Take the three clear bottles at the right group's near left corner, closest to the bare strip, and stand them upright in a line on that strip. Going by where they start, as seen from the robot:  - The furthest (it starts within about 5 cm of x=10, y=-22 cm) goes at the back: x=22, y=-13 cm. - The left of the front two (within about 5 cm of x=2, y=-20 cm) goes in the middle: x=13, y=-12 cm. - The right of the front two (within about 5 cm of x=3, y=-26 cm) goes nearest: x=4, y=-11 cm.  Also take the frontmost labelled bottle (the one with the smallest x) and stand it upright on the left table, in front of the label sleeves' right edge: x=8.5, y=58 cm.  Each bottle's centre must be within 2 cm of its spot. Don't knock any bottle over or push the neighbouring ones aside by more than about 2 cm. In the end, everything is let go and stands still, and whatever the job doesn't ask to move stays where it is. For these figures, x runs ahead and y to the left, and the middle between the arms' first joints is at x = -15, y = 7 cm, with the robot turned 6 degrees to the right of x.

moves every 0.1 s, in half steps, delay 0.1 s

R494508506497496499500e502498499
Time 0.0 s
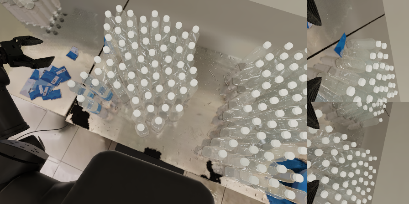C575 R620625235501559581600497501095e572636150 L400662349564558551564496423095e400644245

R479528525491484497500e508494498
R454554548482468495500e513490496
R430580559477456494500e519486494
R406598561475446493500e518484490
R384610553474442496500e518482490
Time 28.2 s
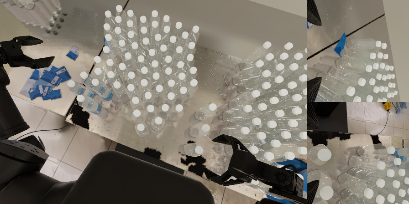C575 R549665245444579525541500591095e582626146 L400662349564558551564496423095e400644245

R515480493e513482494
R515478493e517480493
R520478492
R517484493
R515482495
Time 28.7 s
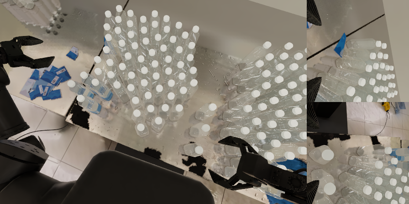C575 R552660244444579526541500591095e584624145 L400662349564558551564496423095e400644245

R515478493e515480493
R513482496e519476492
R511496496
R506502498
hold
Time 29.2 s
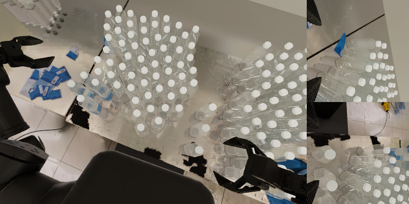C575 R554656243444579526542500591095e586621144 L400662349564558551564496423095e400644244

hold
L502500493e498500494
L506502477499502504500e495502476
L513502454499504511500e489502451
L522502430496506514500e484498429
L532502408495510516500e480492410
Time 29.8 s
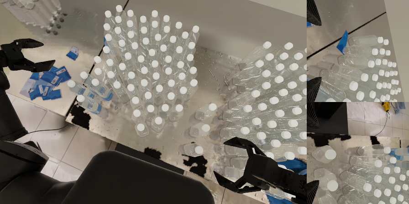C575 R555656243444579526542500591095e586621144 L403662344562561549563499422095e399643238

L542502393493514519500e477484398
L551502382491516519500e477474392
L562500374489518520500e477464392
L565498373489518518500e479456398
L565496379490518514500e482452407
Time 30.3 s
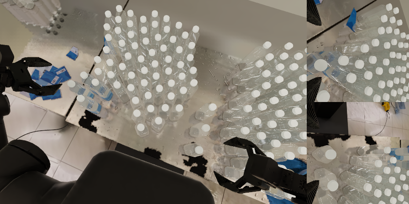C575 R555656243444579526542500591095e586621144 L417661314557573536551503414095e394637213

L557496394489516512500e485452423
L545496417490514509500e487460445
L528496447494510506500e494474466
L509500476e499488484
L502500493
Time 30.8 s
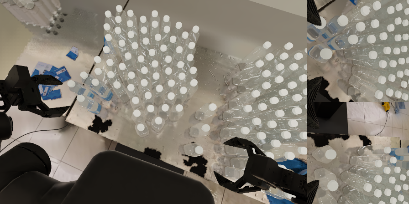C575 R555656243444579526542500591095e586621144 L427660297556579526542500409095e391630200

hold
hold
hold
L504508501500498500460
L506516500500498500460
L510522499499500498460
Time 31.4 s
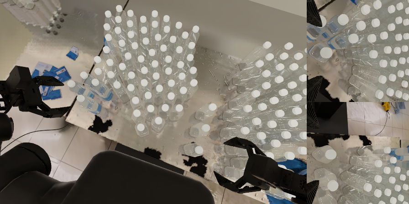C575 R555656243444579526542500591095e586621144 L427661297555579526543500410085e391629199

L510522499499502498463e491484490
L508524500500500500479e487482491
L508526498498500501489
L508526500
L506524500
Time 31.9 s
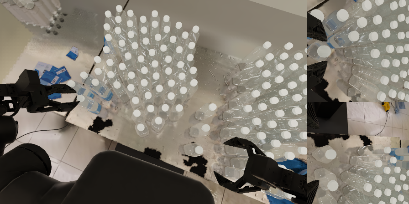C575 R555656243444579526542500591095e586621144 L430666297556579526542500409042e390628198

L504522501
L504522501
L503516501500500500460
L502510499500500500460e491490499
L499504498500500500468e491490499
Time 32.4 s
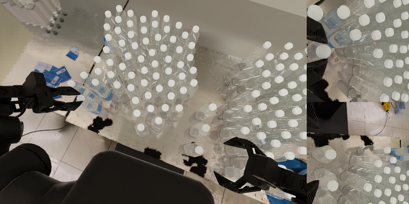C575 R555656243444579526542500591095e586621144 L431670298556578527542500409030e391628197

L497504497498500501474
L499504498498500501474
L497504499498500501474
L495494497
L492486496
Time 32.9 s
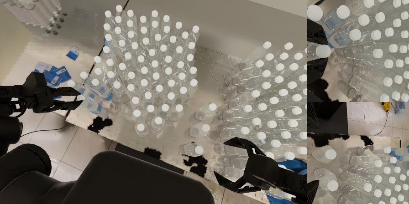C575 R555656243444579526542500591095e586621144 L431670297556579526542500409027e390627197

L481476493
L476466491
L470464490
L470464490
L473468494
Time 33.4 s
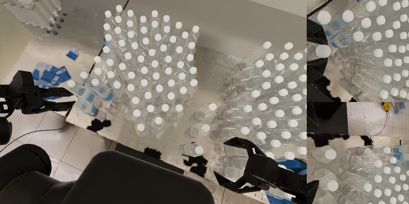C575 R555656243444579526542500591095e586621144 L425664295556579525542499409027e389625196

L477474494e487478491
L489484497e487480493
L491496499
hold
hold
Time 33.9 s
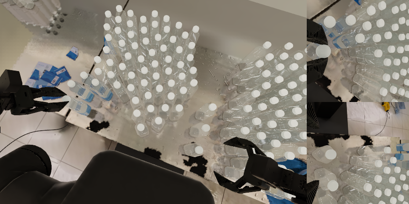C575 R555656243444579526542500591095e586621144 L422660294556579526542499409027e388622194

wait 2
L491500505e501500502
L463508516500494500490e498504507
L427518529501488502490e497506511
L397524534501486502490e495508518
L380528533500484500490e494510521
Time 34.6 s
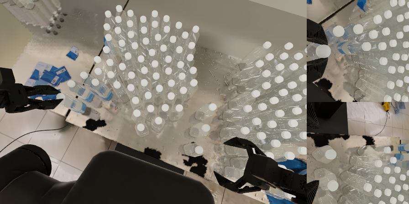C575 R555656243444579526542500591095e586621144 L412663297554579528546500411027e387623196

L377528528500482500490e494510523
L389526520500484500490e496508520
L413520510502488499490e496506516
L445512504502492499490e499504511
L476504503e500502506
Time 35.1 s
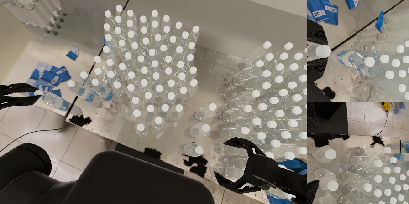C575 R555656243444579526542500591095e586621144 L387669302551579535556500417027e386625200

L494498502
hold
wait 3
L501504502
L501510502
L500512500497500499540
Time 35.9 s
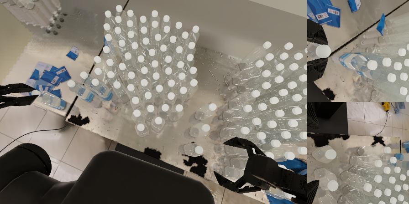C575 R555656243444579526542500591095e586621144 L385669302550579536557501418027e386625201

L500508500497498499540e490484495
L502504499500500500540e489484493
L500508494498500501540
L503504495498500501534
L501504497497500499524
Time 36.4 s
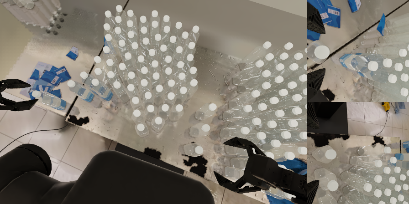C575 R555656243444579526542500591095e586621144 L385670303550579536557501418076e385623200

L496494493499500498513
L488484489500500500505
L481470485e486472488
L478462482e483464484
L473460479
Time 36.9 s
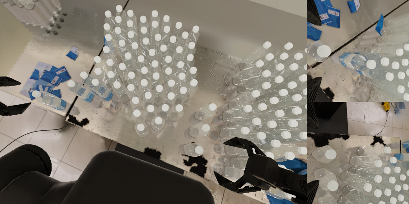C575 R555656243444579526542500591095e586621144 L383665301551578536557501418095e383620199

L475460480
L479464486
L481470487e484464490
L489484493e487468491
L491500492
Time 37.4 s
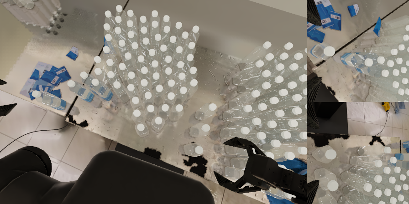C575 R555656243444579526542500591095e586621144 L378656298551578536557501418095e381614197

L497504497
L499504498
L499504498
L499504498
L499504498
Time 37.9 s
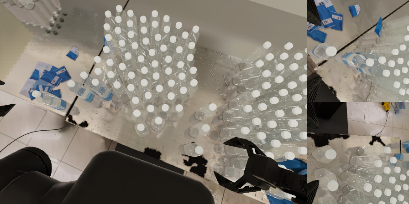C575 R555656243444579526542500591095e586621144 L377656297550579536557501418095e380613196

L499504498
hold
hold
hold
hold
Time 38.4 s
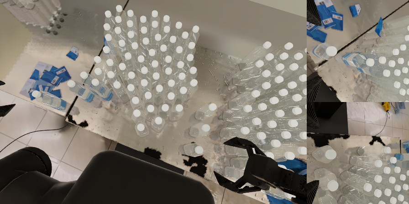C575 R555656243444579526542500591095e586621144 L377656297550579536557501418095e380613196

hold
hold
hold
hold
hold
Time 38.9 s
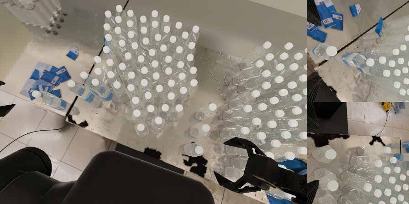C575 R555656243444579526542500591095e586621144 L377656297550579535557501418095e380613196

done
